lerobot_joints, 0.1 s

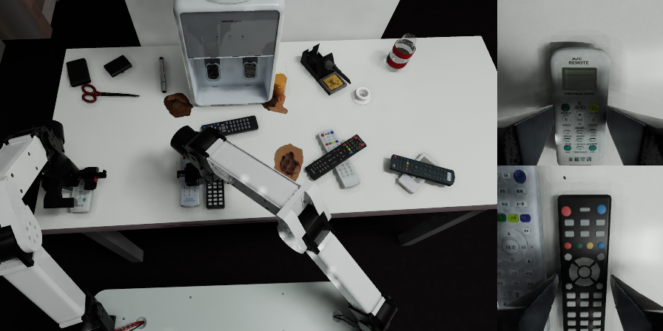R joints 46 146 130 -71 6 45, 353 54 18, 12 -3 -99, 3 -100 3, 58. L joints 18 111 74 -52 -1 -165, 339 402 20, -2 0 -100, 2 -100 0, 50. Camera -3 -4 893, 41 -4 -91, -3 -100 3
{"right_j1.pos": 46.2, "right_j2.pos": 146.0, "right_j3.pos": 130.0, "right_j4.pos": -71.0, "right_j5.pos": 6.1, "right_j6.pos": 45.5, "right_grip.pos": 67, "left_j1.pos": 18.3, "left_j2.pos": 111.4, "left_j3.pos": 74.4, "left_j4.pos": -51.9, "left_j5.pos": -1.0, "left_j6.pos": -165.2, "left_grip.pos": 57}

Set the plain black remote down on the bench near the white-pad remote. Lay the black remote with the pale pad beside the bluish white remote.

{"right_j1.pos": 45.9, "right_j2.pos": 144.1, "right_j3.pos": 130.8, "right_j4.pos": -73.5, "right_j5.pos": 6.5, "right_j6.pos": 44.8, "right_grip.pos": 81, "left_j1.pos": 18.1, "left_j2.pos": 111.0, "left_j3.pos": 75.1, "left_j4.pos": -53.0, "left_j5.pos": -1.0, "left_j6.pos": -165.4, "left_grip.pos": 70}
